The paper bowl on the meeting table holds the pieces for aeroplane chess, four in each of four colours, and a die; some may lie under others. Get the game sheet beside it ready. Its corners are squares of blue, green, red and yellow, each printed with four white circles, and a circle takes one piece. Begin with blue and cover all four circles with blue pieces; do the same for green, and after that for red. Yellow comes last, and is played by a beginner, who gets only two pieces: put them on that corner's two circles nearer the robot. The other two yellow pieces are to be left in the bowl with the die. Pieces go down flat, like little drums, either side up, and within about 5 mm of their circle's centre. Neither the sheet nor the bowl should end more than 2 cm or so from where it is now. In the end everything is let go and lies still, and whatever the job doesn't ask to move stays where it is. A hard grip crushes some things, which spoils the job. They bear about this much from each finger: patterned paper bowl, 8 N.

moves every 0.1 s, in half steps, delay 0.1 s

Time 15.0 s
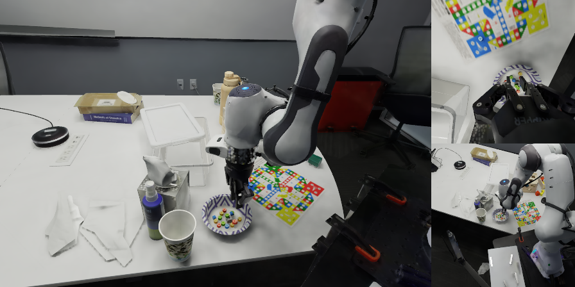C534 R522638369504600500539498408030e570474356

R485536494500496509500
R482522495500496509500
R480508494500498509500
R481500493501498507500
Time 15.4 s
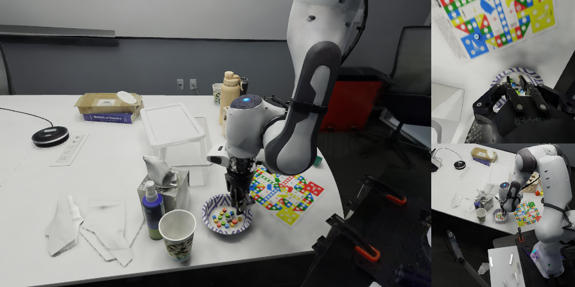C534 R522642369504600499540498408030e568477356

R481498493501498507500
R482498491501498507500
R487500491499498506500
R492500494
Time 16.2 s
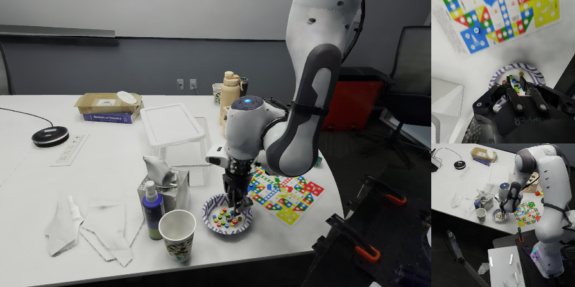C534 R520642368500600500541500409030e567478357

hold
R499504502
R497508501
R498514499
R499516497
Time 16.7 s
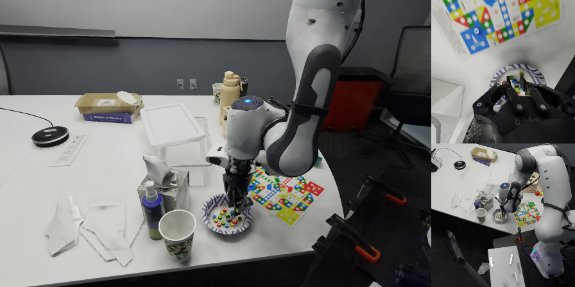C534 R520642368500600499541499409030e567478357

R501514498
R501510498
R500504500
hold
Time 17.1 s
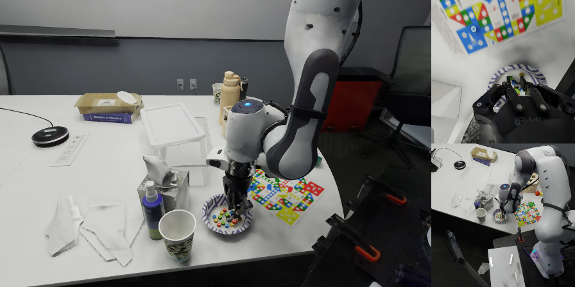C534 R520644368500600499541499409030e567480357

hold
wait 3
R501500503503500499469
R502500501503500499469
R500500500503500499473
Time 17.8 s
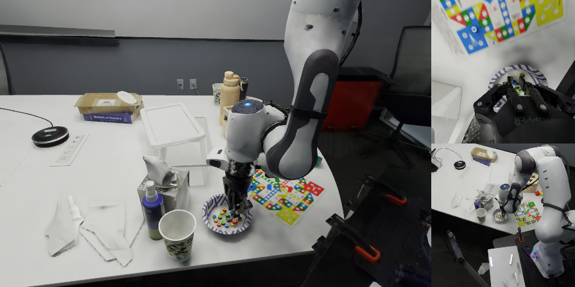C534 R520644368500600499541499409017e566480357

R499498497500500500483
R499498497500500500489
R500498500500500500489
R500472500500500500489
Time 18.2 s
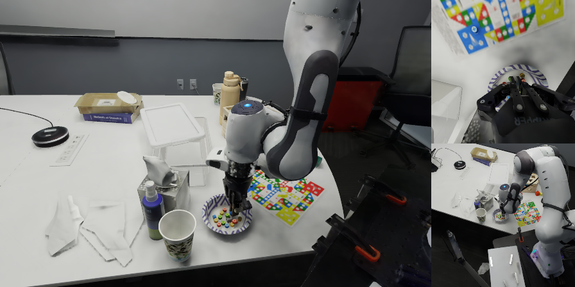C534 R520644368500600500541500409011e567479357

R500446500
R506418514497512496490
R519394528493524492490
R541406555484552478490
R557424577476574467490
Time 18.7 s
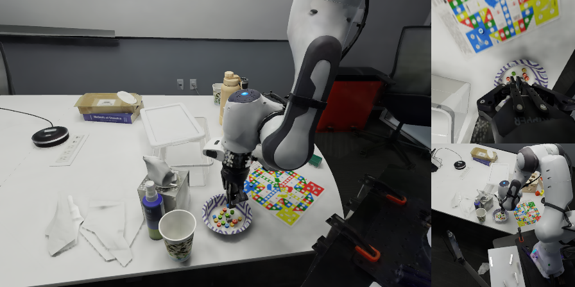C534 R518635373502600499530498405011e571474358

R562452589472588454490
R552476590468594445490
R538492587470596437490
R523508582472596433490
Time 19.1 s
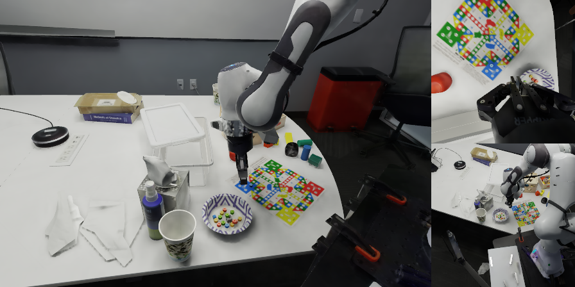C534 R530627389524595482481487403011e578474364

R516536578481592433490
R512562576489588435490
R502590553494566452490
R493606530495546466490
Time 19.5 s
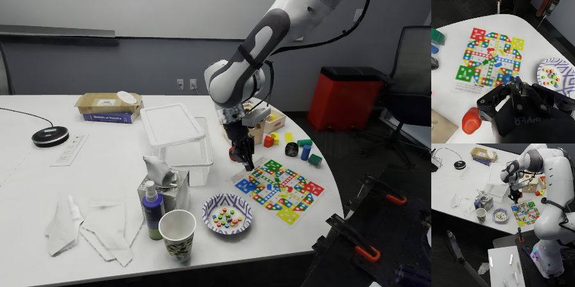C534 R535630403541584464438497422011e573490369

R486596506494526481490
R483576493492516489490
R483542489491510495490
R483514489489506499490
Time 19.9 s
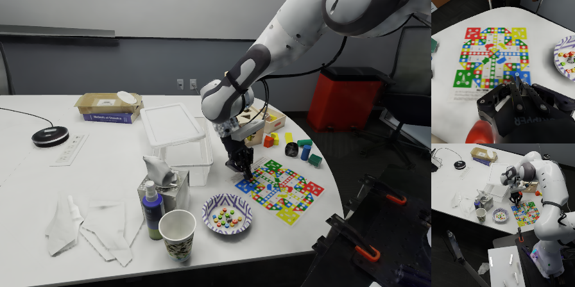C534 R535644405544581461431503428011e570505371

R488498489491506500490
R490498485490506502490
R494498481490504502490
R495498479488504501490
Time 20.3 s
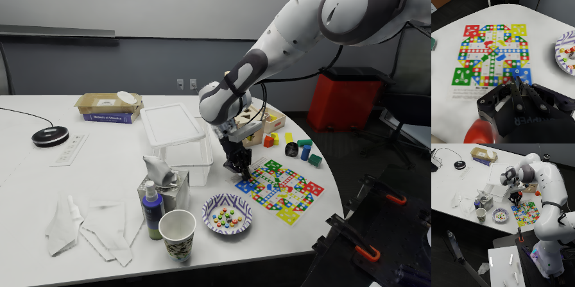C534 R534644406544581461430503429011e569508371

R497500485491502500490
R496500491493500501490
R497500496
hold
